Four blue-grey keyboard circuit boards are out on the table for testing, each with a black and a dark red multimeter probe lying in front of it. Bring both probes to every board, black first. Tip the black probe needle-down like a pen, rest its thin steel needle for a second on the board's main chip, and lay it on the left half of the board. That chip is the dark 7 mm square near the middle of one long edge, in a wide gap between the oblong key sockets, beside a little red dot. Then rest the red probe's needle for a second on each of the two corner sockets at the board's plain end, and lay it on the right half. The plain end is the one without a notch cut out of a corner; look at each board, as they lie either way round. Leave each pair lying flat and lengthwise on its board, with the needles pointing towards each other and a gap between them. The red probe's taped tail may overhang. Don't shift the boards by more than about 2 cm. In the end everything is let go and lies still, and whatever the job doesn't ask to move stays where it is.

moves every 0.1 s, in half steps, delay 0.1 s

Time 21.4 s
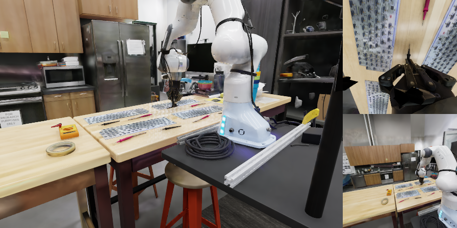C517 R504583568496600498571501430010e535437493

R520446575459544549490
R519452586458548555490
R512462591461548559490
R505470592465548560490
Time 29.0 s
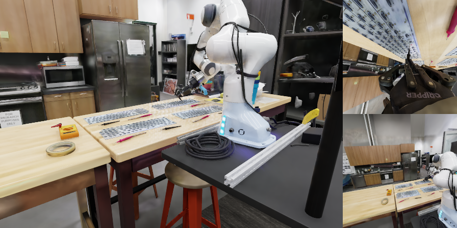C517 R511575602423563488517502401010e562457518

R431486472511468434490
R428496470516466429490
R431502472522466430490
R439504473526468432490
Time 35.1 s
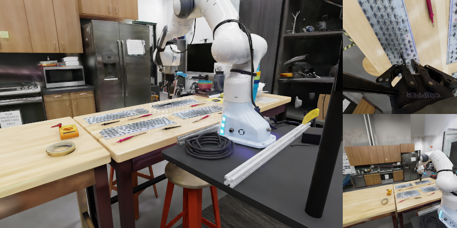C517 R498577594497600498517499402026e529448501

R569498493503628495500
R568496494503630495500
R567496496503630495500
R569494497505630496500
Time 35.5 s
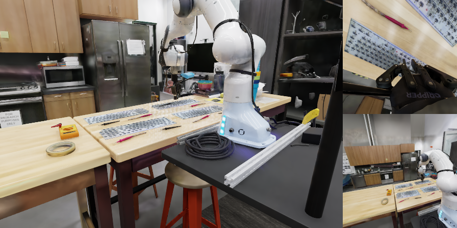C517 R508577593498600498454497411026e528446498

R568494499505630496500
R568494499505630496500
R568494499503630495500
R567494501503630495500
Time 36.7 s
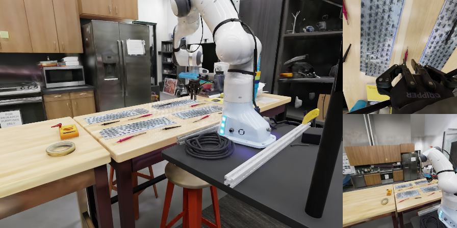C517 R537577589497600499425499567026e526443494

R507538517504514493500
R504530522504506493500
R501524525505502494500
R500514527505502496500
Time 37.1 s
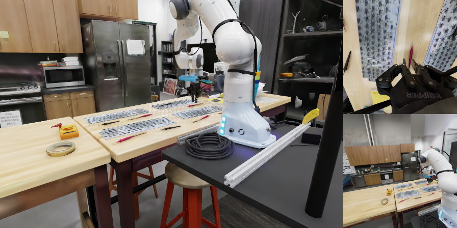C517 R538582587498600498431500573026e524446495

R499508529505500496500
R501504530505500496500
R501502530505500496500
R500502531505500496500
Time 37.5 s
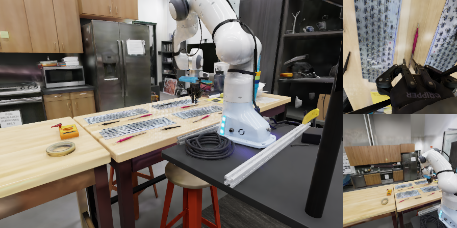C517 R538583587498600498431500573026e524446496

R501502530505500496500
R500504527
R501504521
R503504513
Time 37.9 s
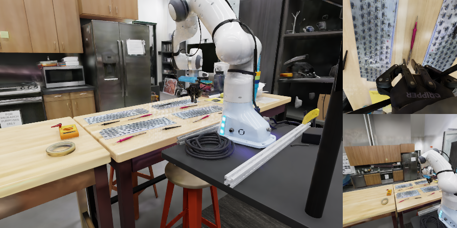C517 R538583589499600499431500573026e523447496

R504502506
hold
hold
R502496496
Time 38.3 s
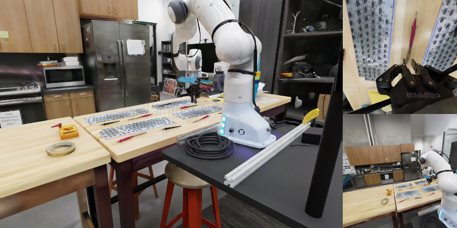C517 R538583591500600500431500573026e522449497

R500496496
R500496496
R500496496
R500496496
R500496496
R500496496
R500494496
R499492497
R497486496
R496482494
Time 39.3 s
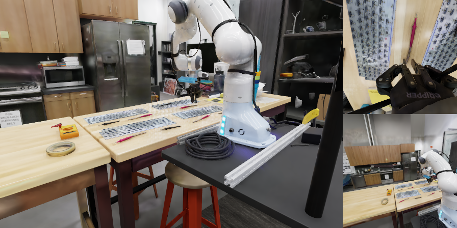C517 R538583591501600500431500573026e523449497

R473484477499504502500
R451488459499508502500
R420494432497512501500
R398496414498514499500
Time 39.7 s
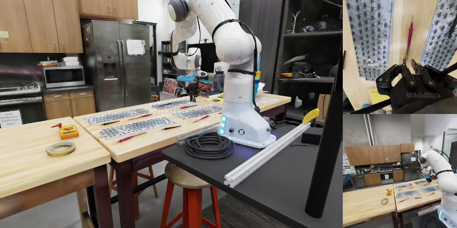C517 R535581590500600500433500574026e522447495

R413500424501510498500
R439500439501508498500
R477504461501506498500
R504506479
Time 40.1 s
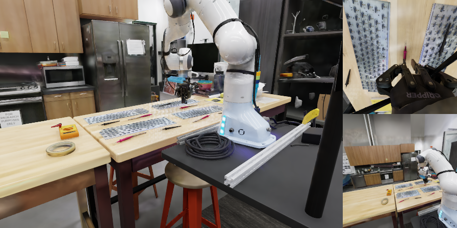C517 R520582581500600500436500577026e518445489

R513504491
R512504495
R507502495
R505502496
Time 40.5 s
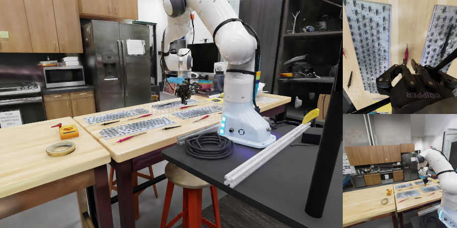C517 R521583579500600499437501577026e518445488

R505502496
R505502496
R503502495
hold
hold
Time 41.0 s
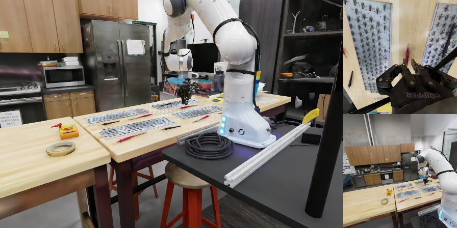C517 R522583579501600500437501578026e518444488

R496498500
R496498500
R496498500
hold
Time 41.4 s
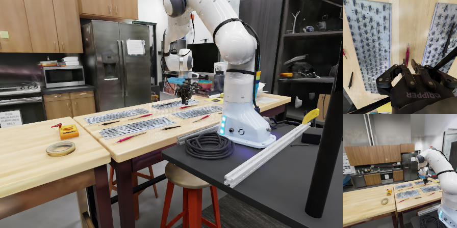C517 R521583579500600500438500578026e518444488

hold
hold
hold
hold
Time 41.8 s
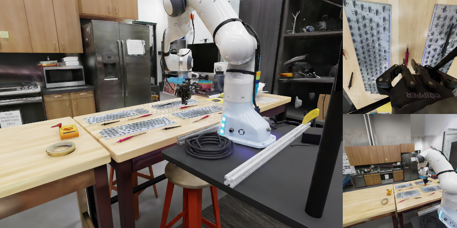C517 R521583579500600500438500578026e518444488

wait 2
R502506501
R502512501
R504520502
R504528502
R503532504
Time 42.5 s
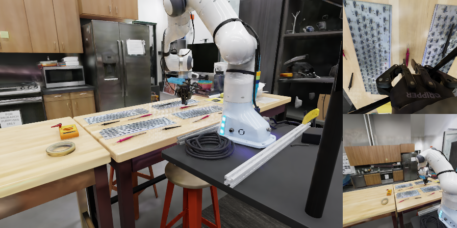C517 R521583578500600500438500579026e518444488

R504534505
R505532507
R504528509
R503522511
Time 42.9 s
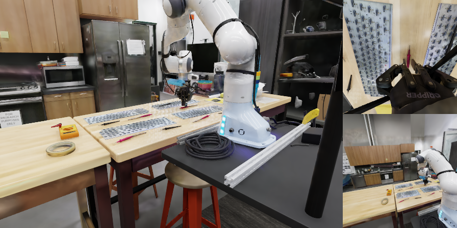C517 R521586577500600500438500578026e517445488

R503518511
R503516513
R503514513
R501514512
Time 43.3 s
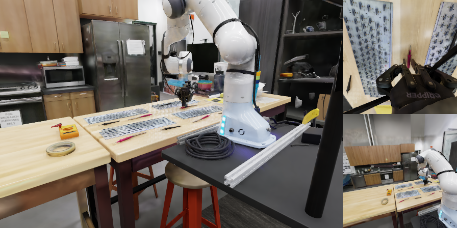C517 R521587577500600500438500578026e517446489

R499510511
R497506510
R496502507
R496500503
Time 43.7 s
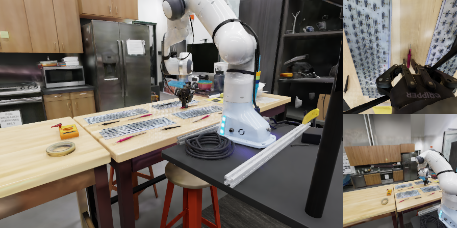C517 R522588578500600500438500578026e517447490

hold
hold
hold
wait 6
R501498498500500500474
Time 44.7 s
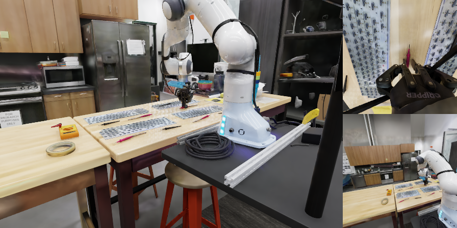C517 R521589579500600500437500578026e516448490

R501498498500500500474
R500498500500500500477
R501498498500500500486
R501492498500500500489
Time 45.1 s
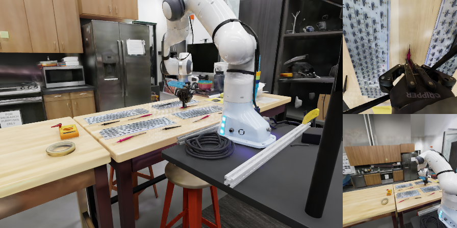C517 R521589579500600500437500578010e517448490

R501486498500500500489
R500468500500500500489
R500448500
R501444521498480499490
R505446539498462499490
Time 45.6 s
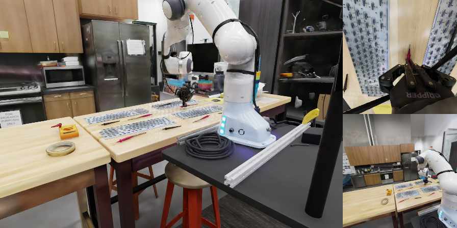C517 R521586580500600501437499578010e517447490

R511460580502428496490
R519472617505402494490
R522478642517388489490
R523484653529384483490
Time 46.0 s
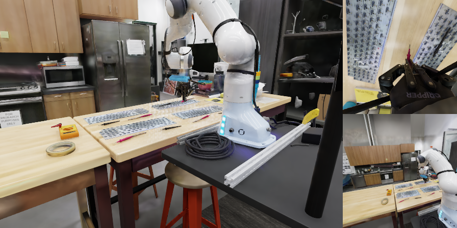C517 R522579591500600504415498552010e521446492

R521488648540390484490
R513492637547396488490
R507492623547406492490
R507490614546414499490
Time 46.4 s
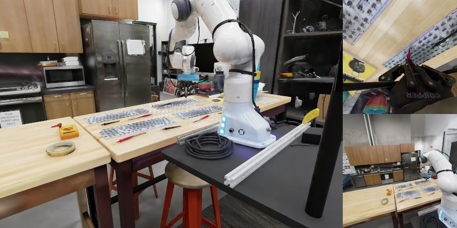C517 R525575611498597523400497500010e528448501

R508486607542422506490
R508482603542428510490
R507478605540438514490
R506478606541446516490
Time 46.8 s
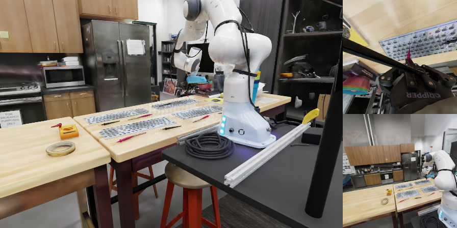C517 R526573625482591538408498461010e543450509

R505484613542460519490
R504490619543472522490
R504502623542484524490
R505510626542492524490
